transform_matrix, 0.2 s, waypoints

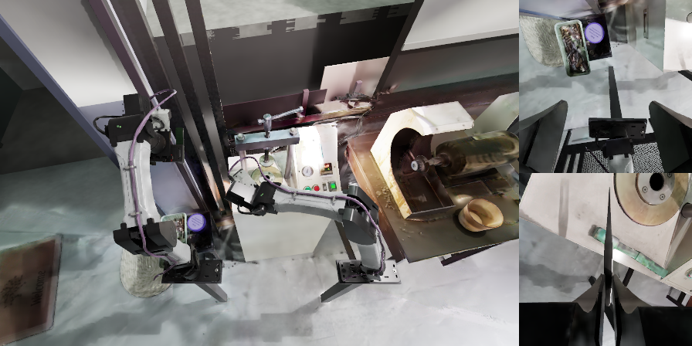R 221 68 106, 61 11 -79, 55 -77 32, 7. L 272 356 302, 46 1 -89, 2 -100 0, 87. Camera -193 48 959, 53 2 -84, 1 -100 -2
right matrix: 0.569 0.553 0.609 0.221 0.632 -0.768 0.108 0.068 0.527 0.323 -0.786 0.106; gripper: 0.007
left matrix: 0.890 0.019 0.456 0.272 0.017 -1.000 0.008 0.356 0.456 0.001 -0.890 0.302; gripper: 0.087

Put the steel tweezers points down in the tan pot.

right matrix: 0.450 0.718 0.531 0.225 0.846 -0.533 0.003 -0.018 0.285 0.448 -0.847 0.125; gripper: 0.000
left matrix: 0.890 0.018 0.455 0.271 0.017 -1.000 0.007 0.356 0.456 0.001 -0.890 0.302
